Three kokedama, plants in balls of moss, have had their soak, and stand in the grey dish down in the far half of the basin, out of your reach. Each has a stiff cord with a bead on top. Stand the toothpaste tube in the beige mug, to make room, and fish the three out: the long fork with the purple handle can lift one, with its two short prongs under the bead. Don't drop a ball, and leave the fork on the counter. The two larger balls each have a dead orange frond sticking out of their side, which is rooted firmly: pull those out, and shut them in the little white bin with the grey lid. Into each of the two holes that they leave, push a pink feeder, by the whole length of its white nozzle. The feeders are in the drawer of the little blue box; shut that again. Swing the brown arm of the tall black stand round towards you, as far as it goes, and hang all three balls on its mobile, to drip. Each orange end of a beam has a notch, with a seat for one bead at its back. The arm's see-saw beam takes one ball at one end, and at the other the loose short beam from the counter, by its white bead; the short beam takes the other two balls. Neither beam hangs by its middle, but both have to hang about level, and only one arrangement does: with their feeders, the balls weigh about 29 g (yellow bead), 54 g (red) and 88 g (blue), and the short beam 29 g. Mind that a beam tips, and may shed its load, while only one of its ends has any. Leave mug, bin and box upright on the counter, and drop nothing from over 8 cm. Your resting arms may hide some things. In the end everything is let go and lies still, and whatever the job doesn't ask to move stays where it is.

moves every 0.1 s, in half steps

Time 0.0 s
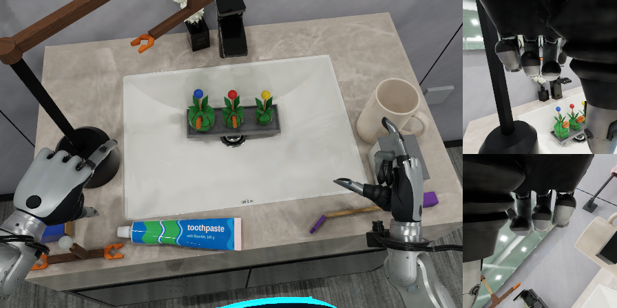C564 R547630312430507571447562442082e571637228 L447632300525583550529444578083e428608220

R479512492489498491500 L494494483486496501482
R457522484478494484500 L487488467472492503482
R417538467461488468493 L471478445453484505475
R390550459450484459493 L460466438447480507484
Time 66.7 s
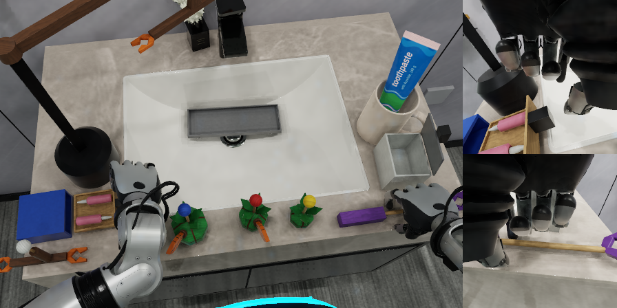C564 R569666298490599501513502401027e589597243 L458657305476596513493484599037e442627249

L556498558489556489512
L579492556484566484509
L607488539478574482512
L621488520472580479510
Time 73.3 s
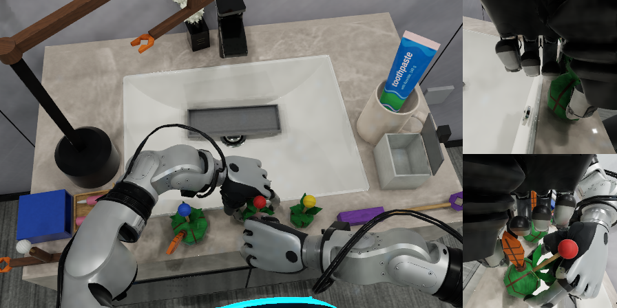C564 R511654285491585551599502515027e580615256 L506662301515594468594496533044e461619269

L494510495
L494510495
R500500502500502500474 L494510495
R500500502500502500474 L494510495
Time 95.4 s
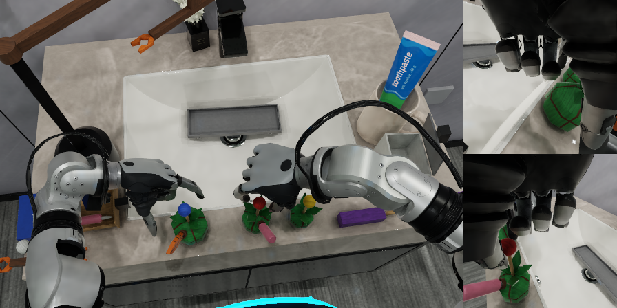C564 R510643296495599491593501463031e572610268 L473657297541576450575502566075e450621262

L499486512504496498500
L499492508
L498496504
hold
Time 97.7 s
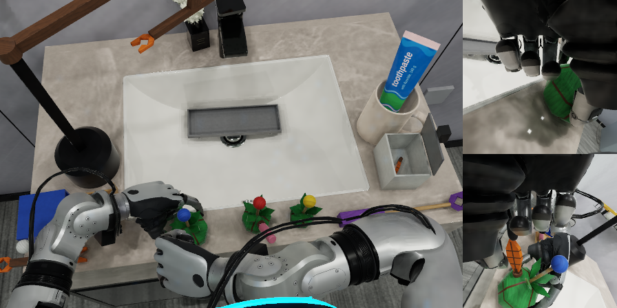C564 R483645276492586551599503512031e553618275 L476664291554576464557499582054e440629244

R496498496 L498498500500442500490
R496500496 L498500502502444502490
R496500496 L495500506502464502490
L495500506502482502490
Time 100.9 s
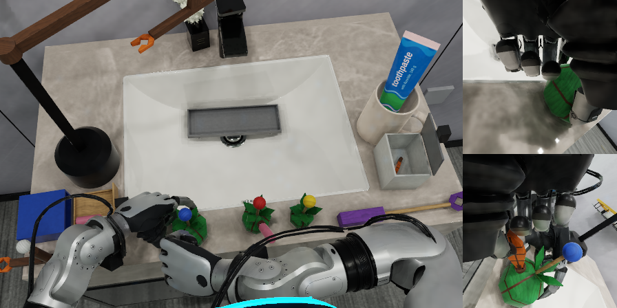C564 R483651278491584554599504511005e554622273 L476664290561577480532499595054e437630233

R504472462
R503460450 L498502504
R504470464
R500482482
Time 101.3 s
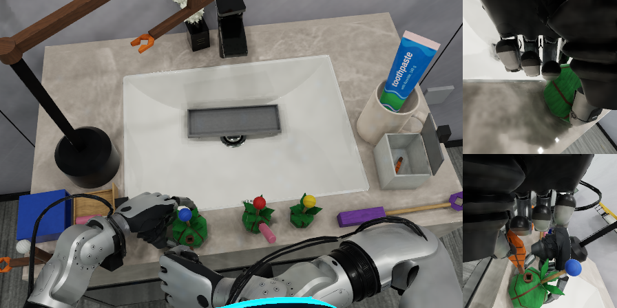C564 R484647272492584554599502511005e553622273 L476664290561577480531500595054e437630233

R497490494
R496494498
R496494498
R496494498
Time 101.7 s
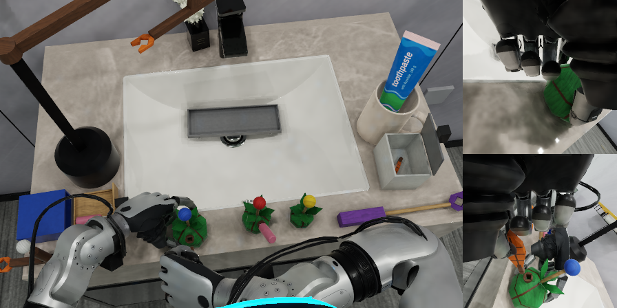C564 R484647272492584554599502511005e553622273 L476664290561577480531499595054e437630233

R496494496
R496496498
hold
hold
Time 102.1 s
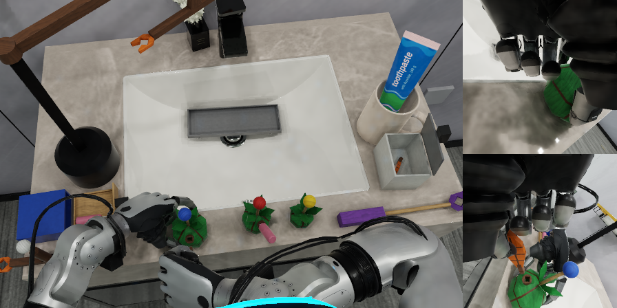C564 R484646272491583554599503511005e554621273 L476664290561577480531499595054e438630233

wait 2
R517484514498504504498 L500498500500518500490
R531464527495508508498 L500496502500536500490
R559434548491512511498 L500498500500554500490
R574414560486514517498 L504498496498562498490
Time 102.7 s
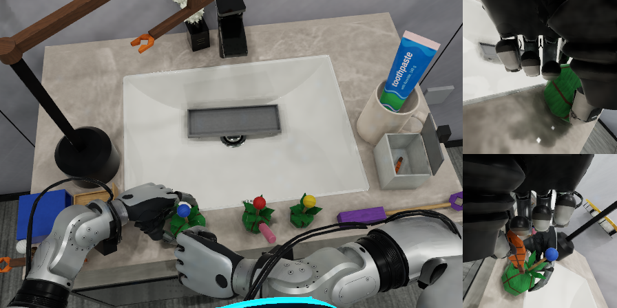C564 R491639278492585552600507504005e562615272 L475664293554578469550500587053e439629241

R595408572484520516498 L507502493498562498490
R599410570482520518498 L503504492498556498490
R607422573482522516498 L501504490498536498490
R615436578480526516498e563430416 L497504490498518498490
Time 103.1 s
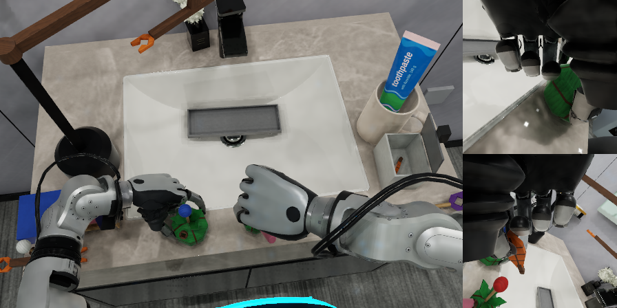C564 R511626292493588546598514488005e580598262 L476664294545577455571499570053e446627254

R623454579483528512498e540448426 L497502490498506498532
R629466580487530511498 L499500492498504500532
R639486581492534503498 L503498494500504500520
R643504577494538499498 L504492500
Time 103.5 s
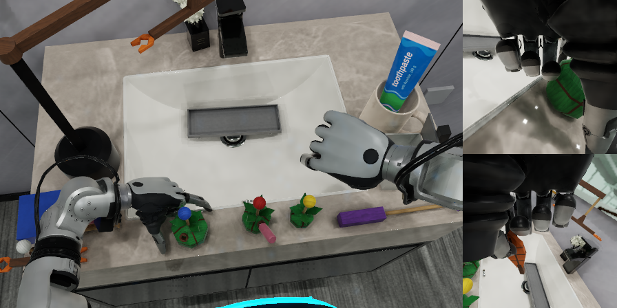C564 R533622306497592540594517469005e585591252 L476665293543577453572501569079e446627254

R650526570499542492498 L487476511
R656542564501544486498 L470460519
R650556552506544483498 L459452528504492504500
R642560545508542481498 L455456526503482508500
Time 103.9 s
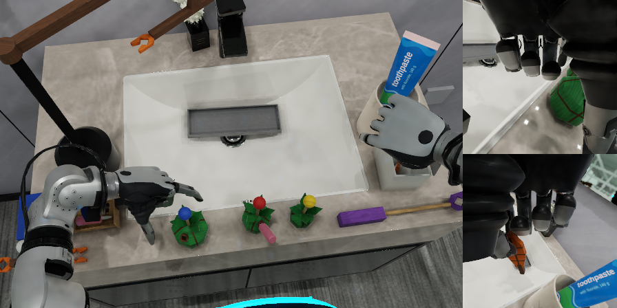C564 R556631315512591539585511448005e586591249 L470659296543578455571502570079e444623256

R613552532510536481498 L445454529506464523484
R588538525512530483498 L440452534509450531484
R555540514509518489498 L427460529512440543474
R533544509507510495498 L423470524515436548483
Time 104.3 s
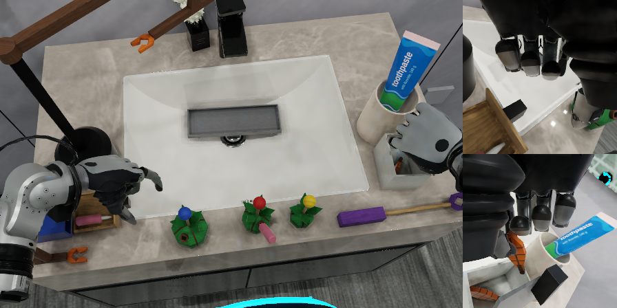C564 R568640319524588540578507437005e587593248 L458653298537588469546512588052e435618246

R519544506502506496498 L411486509515432550474
R518540504500506496498 L405494502517432552483
R518538502500504496498 L402504494517436552483
R518540502 L401510490519440554492
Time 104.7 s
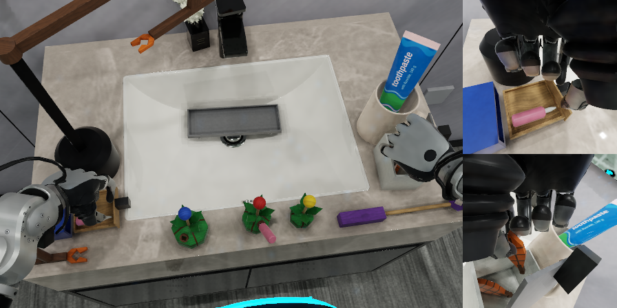C564 R568647319524588541577508437005e587597249 L443654294518597483507516598023e429612235

R520526502500504496498 L414508491518452544500
R518512502500506496498 L428504495516462536500
R518502500500506496516 L455494503512478523500
R516500500500504496516 L471490507509490515500
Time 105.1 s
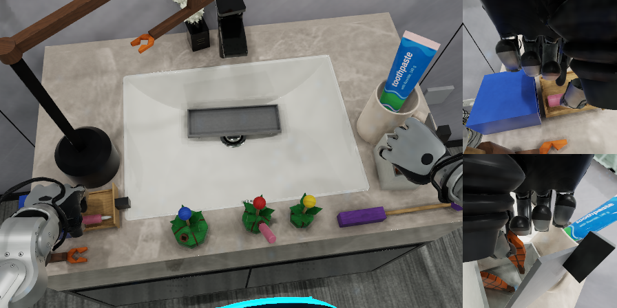C564 R569650319525588541577508437009e587599249 L435656291505599490486511598021e428611230

R514500499500504498510 L483488508507496509500
R514500499 L485492507505498507500
R512498499 L485490507505498507500
R508498501 L485490507505500507500
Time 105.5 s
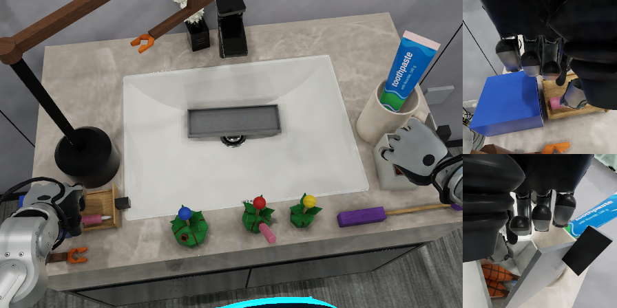C564 R570650319526588541576507436013e587599249 L434655291504600491485510598021e428611230

R506498501 L487492505503500506500
R504498500 L492494503
L496498502
hold
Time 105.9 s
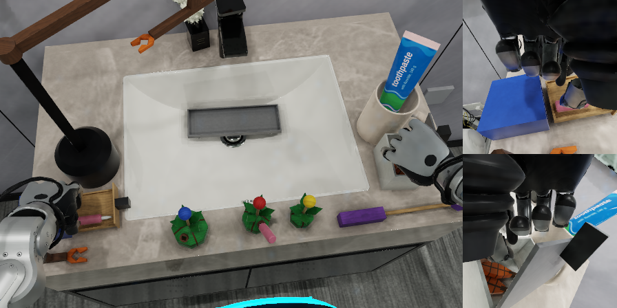C564 R571650319527587541576507435013e587598249 L433655292502600492485508598021e428611230

hold
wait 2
R498472500 L500520498504500500500
R498446500 L500542498508500501500
R490430495498496500500 L502548498506500501500
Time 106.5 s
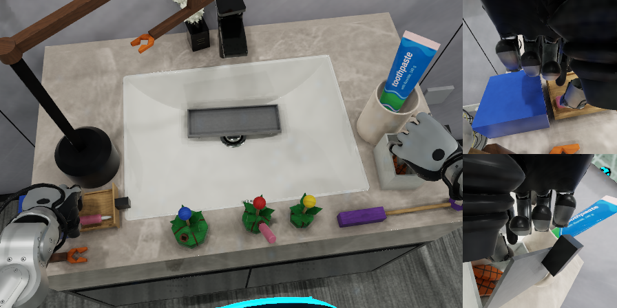C564 R572644319528587541576507435014e587595248 L433658292501600495485505599021e429613229

R481432492496494502500 L502542498
R459454484492488503505 L500528498
R444474474488482503505 L502520498
R408484458479470504507 L502512496
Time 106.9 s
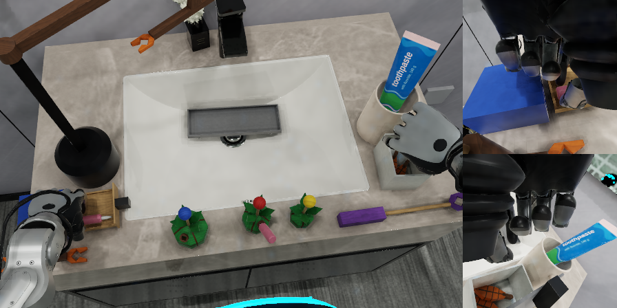C564 R565636316524589539580505441017e587591248 L433662292500600496484504599021e429615229

R383480450474462503506 L504510496
R357478443469456505507 L505508494
R349482440467452505506 L505508494
R347484444466452503507 L505508494498500498481
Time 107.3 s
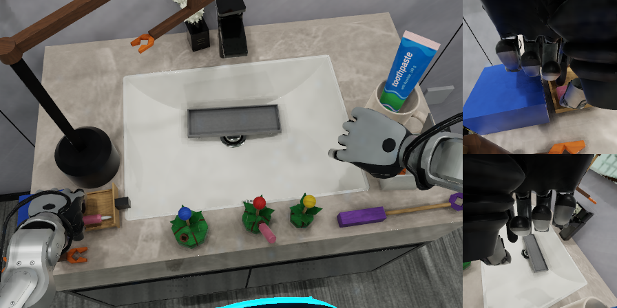C564 R540631309512595530593500463023e583594256 L432662292500600496484504599017e429615229

R347486446466450501506 L505508494498500498481
R348492448464452500508 L503480492500500500491
R352496453464452498506 L499454488500502500491
R352504457464452498506 L501440490508504505491
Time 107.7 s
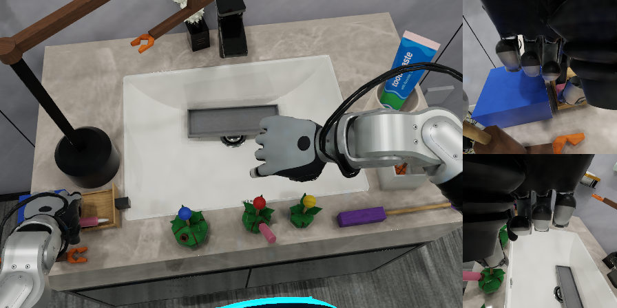C564 R512628301503599514600498493030e569598272 L432659290498600495485505599013e429612228

R353508459466452499500 L506440501519506508491
R367518460468454499500 L517444508540512522491
R377524461470456499500 L519442512557518534491
R411530467478464498500 L519438514570524545491
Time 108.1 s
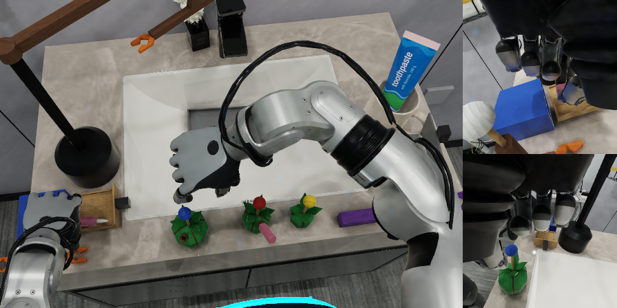C564 R487630294500600495598501521031e546599281 L434652289485598515494484598013e428608223

R438528474484474498500 L518434516577528548491
R477520488494486497500 L521440512579530548491
R491510493500492496500 L524452502578530546491
R500500498502494496500 L531462495576530546491
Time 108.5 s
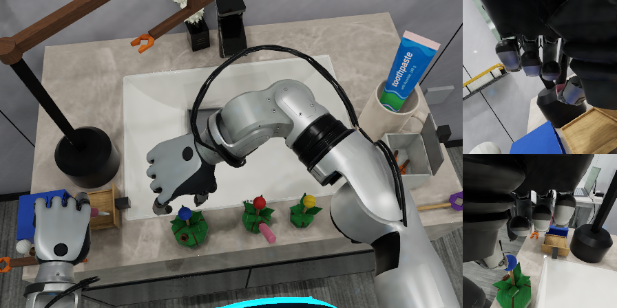C564 R482633292500599489596503526031e535599281 L437644290468574559518444581012e430613217

R496500496502494496500 L535472488576530548491
R497500494502494498500 L552486481574532546491
R497500492504494498500 L565498474572532546491
R497498494504494498500 L583508470570530541491
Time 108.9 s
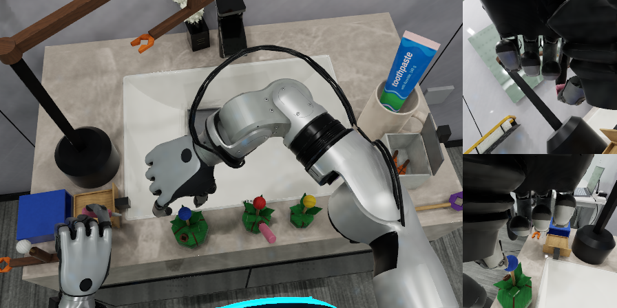C564 R482633291501600490596502529031e535598281 L444642289466531589545423544012e437627213

L596516466568530539491
L590520469551524529491
L575520472536518524491
L546512481519512514491
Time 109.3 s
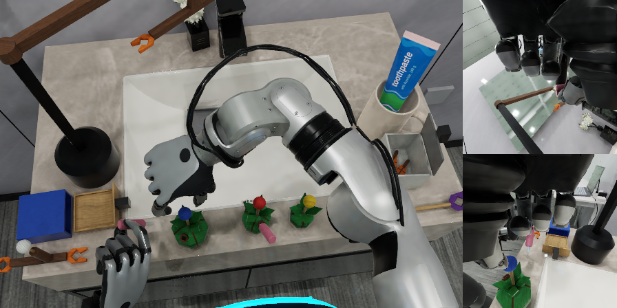C564 R482633292501600491596501529031e534598281 L457644285475497597562423514012e448639214

L527508489508508505491
L515504493
L511504495
L510504497
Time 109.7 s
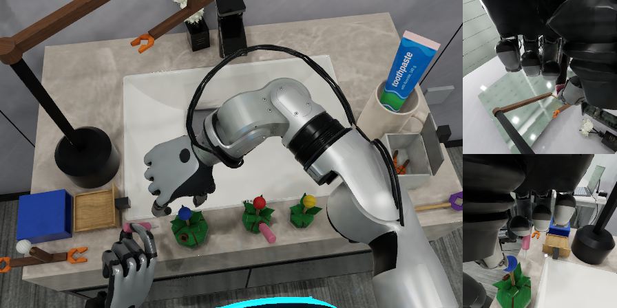C564 R482633292501600491596501529031e534598281 L458644284477494597564424511012e449640214

L508504497
L506502497
L504502498
hold
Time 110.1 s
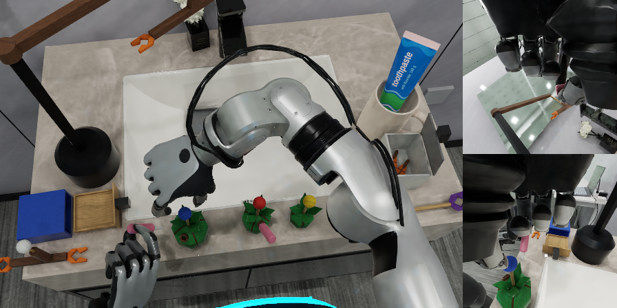C564 R482633292501600491596501529031e534598281 L459644284478495597563423510012e449640214

hold
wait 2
R500518498498498500500
R502536496
R504542498
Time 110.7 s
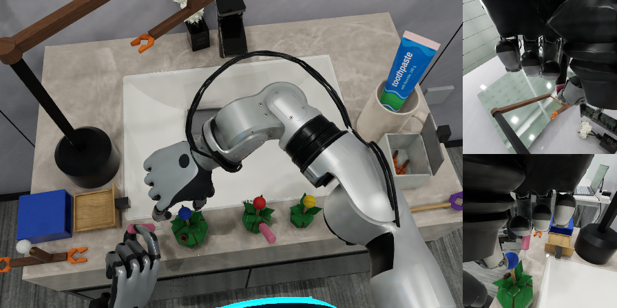C564 R482636291502600490595501531031e534599281 L459644284478495597563423510012e449640214

R504536500
R502522502
R500514500
R500508500
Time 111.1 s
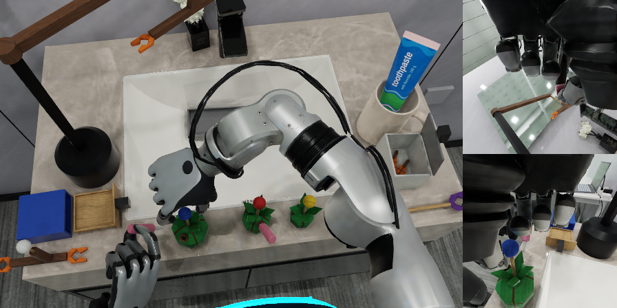C564 R482640291502600491595501531031e534601281 L459644284478495597563423510012e449640214

R500504500
hold
hold
R500502500500500500473
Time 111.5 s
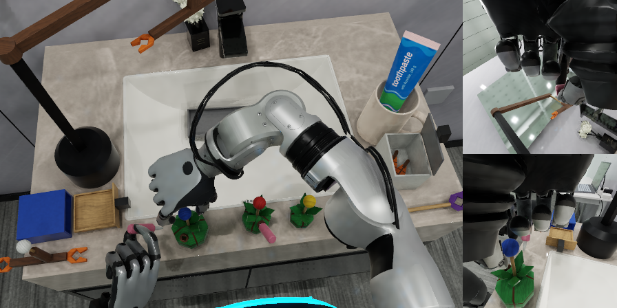C564 R482640291502600491595501531026e534602281 L459644284478495597563423510012e449640214

R500502500500500500473
R500502500500500500488
R500502500500500500491
R500502500500500500491
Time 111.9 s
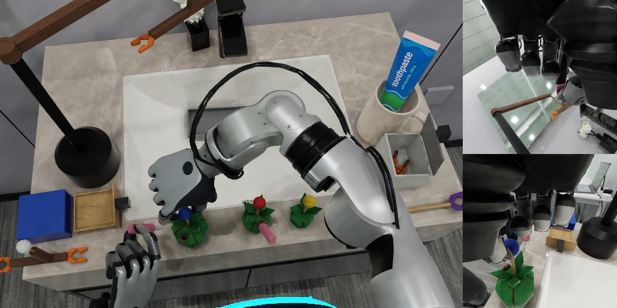C564 R482640291502600491595501531019e535602281 L459644284478495597563423510012e449640214

R500502500500500500491
R500500500498524500490
R500500500498550500490
R498498496498576500490
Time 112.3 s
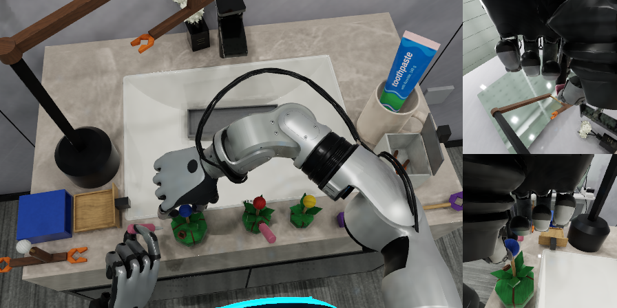C564 R482640292498599490599504512019e542606280 L459644284478495597563423510012e450640214

R499498494500586496490
R501498492500590496490 L508504501498500496491
R501498494500592498490 L516508500499500492491
R500500496500584500490 L514508499499500494491
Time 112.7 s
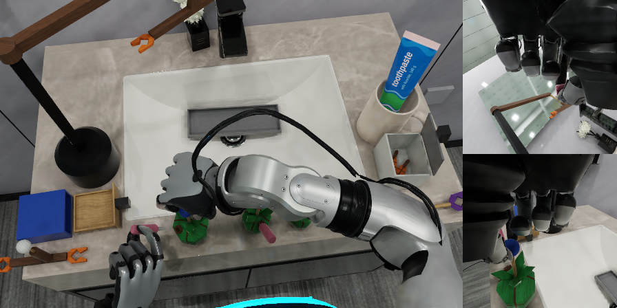C564 R482640291495600492591501460019e550614278 L461646284477496597560421511012e450641214

R502500498500576500490 L506504501e497500508
R500500498502546502490 Le491496507
R502502502502522502490
hold
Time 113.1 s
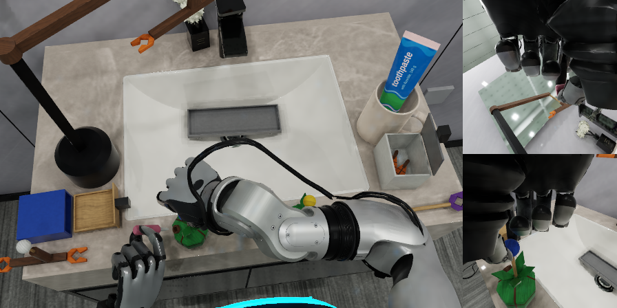C564 R482640290492599493579501438019e547617277 L461646284477497597560421511012e450641215

hold
hold
L506502501
L512508499
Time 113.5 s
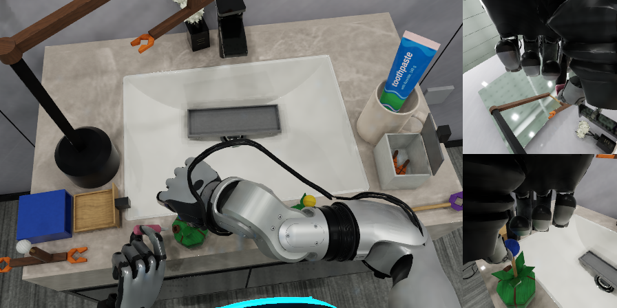C564 R482640290492599493578502438019e547617277 L462646284477497597560421511012e450641215

L510508499
L508504501
hold
hold
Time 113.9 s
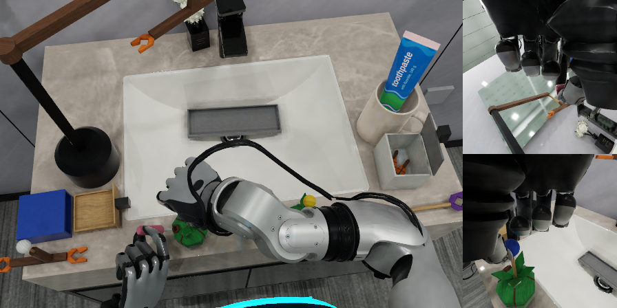C564 R482640291492600494578502438019e547617277 L462647284477497597560421512012e452642216

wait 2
L504500498
L506500501
L508502501
L508504501
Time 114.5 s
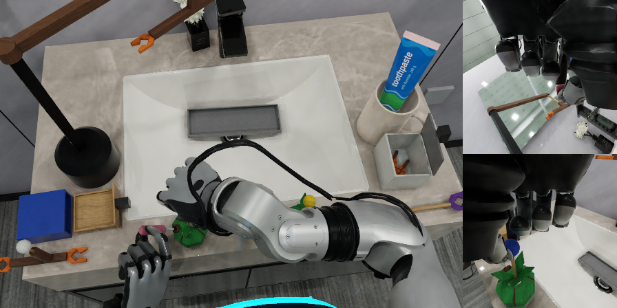C564 R482640291492600494578502438019e547617277 L463647284477496597560421511012e452642216

L506504501
L504504500
L506504501
L506504501
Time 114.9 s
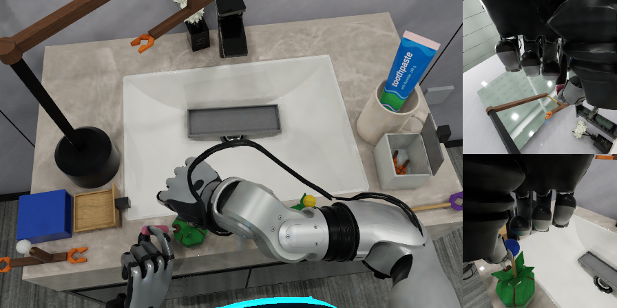C564 R482640291492600494578502438019e547617277 L464648284477497597560421512012e453643216

L510506503
L512508503
L514510503
L514512501
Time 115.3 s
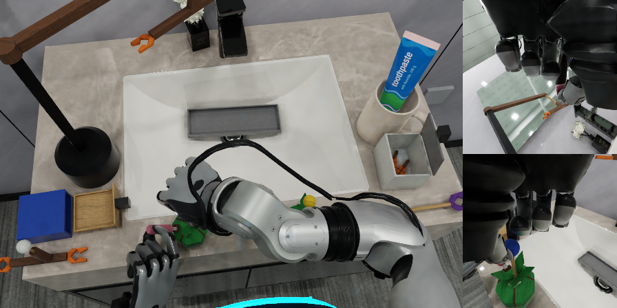C564 R482640291492600494578502438019e547617277 L466649285477496597560421511012e455644217

L514512501
L514512501
L510510501
L508508501
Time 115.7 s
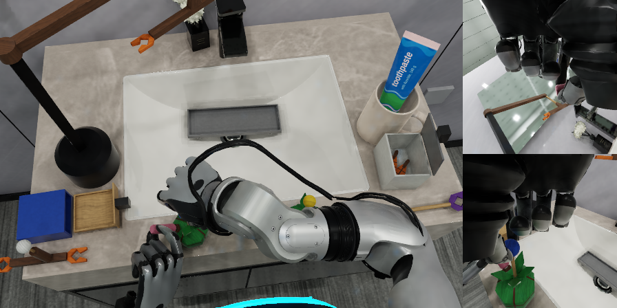C564 R482640291492600494578502438019e547617277 L467650285475494597561422511012e457645218

L508508501
L506508501496502496491
L506508501496502496491
L506506501496502496491
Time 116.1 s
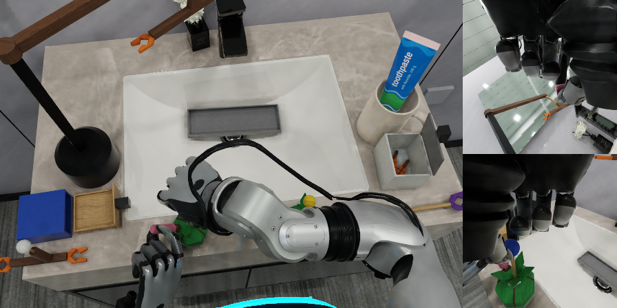C564 R482640291492600494578502438018e547617277 L467650285475494597561422511012e457645218

L506506501496504498491
L506506501
L506506501
L504506500
L504506500
L504506500
L506506501
L506506499
L504506500
L504506500496502498517
L506506501496502498517
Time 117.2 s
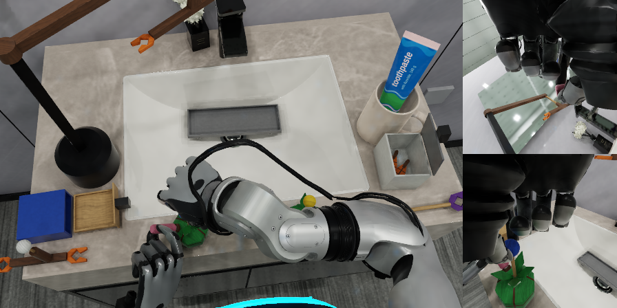C564 R482640291492600494578502438018e547617277 L468651286477496597560421511017e457645218

L506506499496502498512
L494496497
L494494497
L496496500
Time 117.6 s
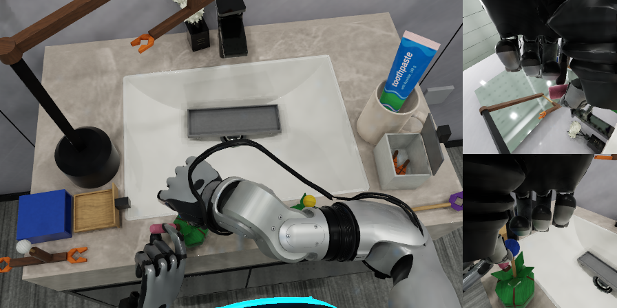C564 R482640291492600494578502438018e547617277 L468651285477498597560421512022e457645218

L498496500
R500500498500500500520
R500500498500500500520
R500500498500500500513
